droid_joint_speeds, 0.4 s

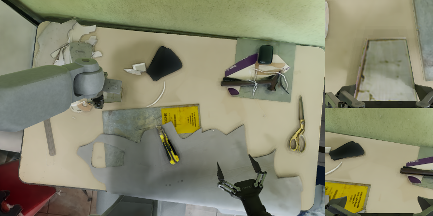R joints -121 73 70 136 20 -32 -38, 302 -323 197, 78 26 -57, 30 -95 -2, 102. L joints 145 77 -59 -80 -68 31 33, 491 145 48, 0 8 -100, -100 4 0, 89. Camera 406 -91 914, 5 1 -100, 9 -100 0

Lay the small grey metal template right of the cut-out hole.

[0.00, 0.00, 0.00, 0.00, 0.00, 0.00, 0.00, 0.00, -0.10, 0.03, 0.02, -0.18, 0.15, -0.11, -0.01, 0.26]
